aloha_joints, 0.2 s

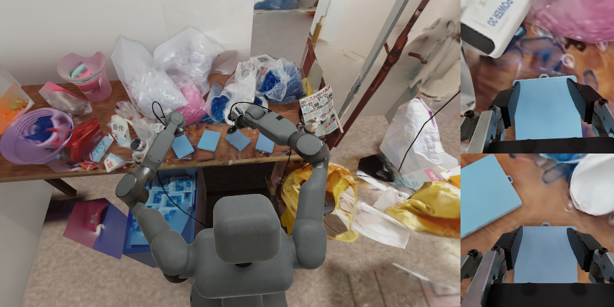R joints 39 73 -93 56 107 -41 -11, 724 -21 62, 35 31 -88, 66 -75 0, 56. L joints -12 -57 36 -64 -133 37 -76, 713 294 61, 36 16 -92, 43 -90 1, 55. Camera -126 45 1255, 50 -3 -86, -7 -100 0
[-0.204, -0.992, 0.632, -1.119, -2.328, 0.640, -1.333, 0.55, 0.676, 1.279, -1.631, 0.977, 1.861, -0.715, -0.199, 0.56]

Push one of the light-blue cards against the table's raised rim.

[-0.282, -1.004, 0.766, -1.062, -2.405, 0.621, -1.294, 0.54, 0.684, 1.324, -1.697, 0.920, 1.898, -0.700, -0.245, 0.55]
